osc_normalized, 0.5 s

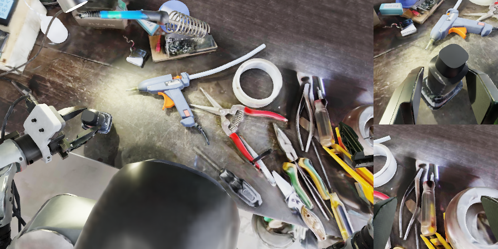R 306 -265 128, 71 36 -61, 41 -91 -5, 82. L 149 222 94, 74 -47 -49, -53 -85 1, 42. Camera 110 8 653, 16 6 -98, 34 -94 0

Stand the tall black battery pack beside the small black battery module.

[0.000, 0.000, 0.000, 0.000, 0.000, 0.000, -1.00, 0.107, 0.061, 0.128, 0.001, 0.004, 0.002, 1.00]
